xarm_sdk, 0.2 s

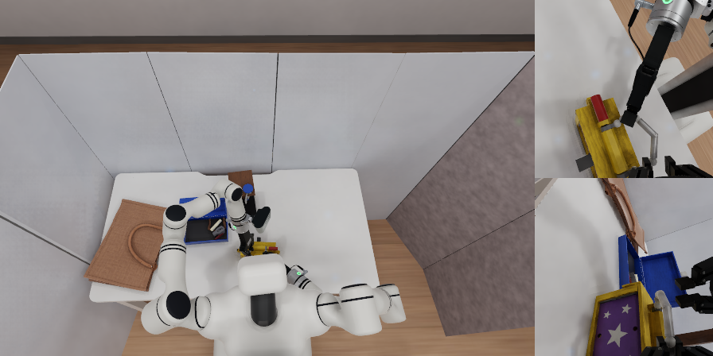R 253 -16 109, 69 66 -31, 41 0 91, 11. L 260 48 142, -36 -17 -92, -88 39 27, 21. Camera -106 12 1395, 49 -3 -87, -3 -100 2
right.set_servo_cartesian([253.1, -15.8, 108.7, 108.6, -15.7, 128.7])
right.set_gripper_position(144)
left.set_servo_cartesian([260.1, 48.0, 142.3, 163.5, -16.6, -109.2])
left.set_gripper_position(295)

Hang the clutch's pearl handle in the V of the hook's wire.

right.set_servo_cartesian([255.5, -17.5, 115.0, 116.4, -22.1, 126.2])
right.set_gripper_position(0)
left.set_servo_cartesian([273.7, 72.8, 147.5, 167.2, -19.7, -101.9])
left.set_gripper_position(296)
